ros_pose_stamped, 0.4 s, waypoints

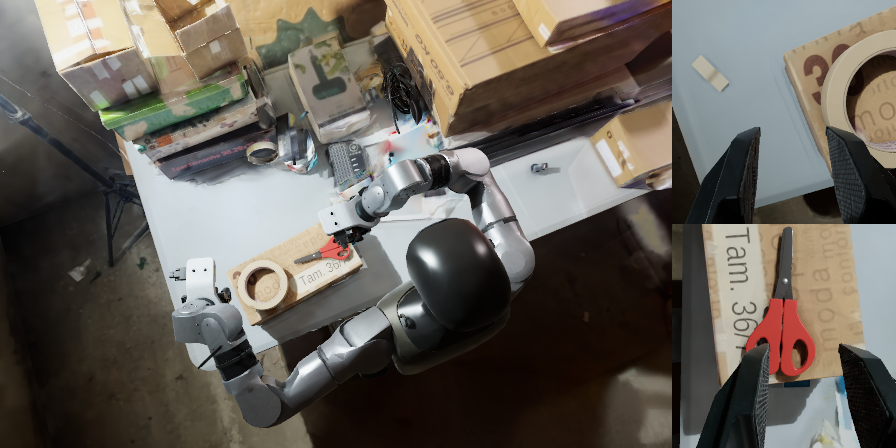R 209 96 185, 2 53 -85, 100 -2 1, 33. L 193 360 183, 37 -13 -92, -30 -95 1, 33. Camera 4 187 1072, 25 -10 -96, -39 -92 0
right_pose: {position: {x: 0.2090, y: 0.0964, z: 0.1849}, orientation: {x: -0.685, y: -0.674, z: -0.201, w: 0.192}}
right_gripper: {position: 0.0334}
left_pose: {position: {x: 0.1933, y: 0.3602, z: 0.1834}, orientation: {x: 0.968, y: -0.148, z: 0.199, w: 0.035}}
left_gripper: {position: 0.0327}

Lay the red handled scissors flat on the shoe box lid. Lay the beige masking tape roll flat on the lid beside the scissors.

right_pose: {position: {x: 0.2048, y: 0.0959, z: 0.1848}, orientation: {x: -0.684, y: -0.675, z: -0.191, w: 0.200}}
right_gripper: {position: 0.0339}
left_pose: {position: {x: 0.1952, y: 0.3631, z: 0.1887}, orientation: {x: 0.967, y: -0.148, z: 0.204, w: 0.033}}
left_gripper: {position: 0.0336}
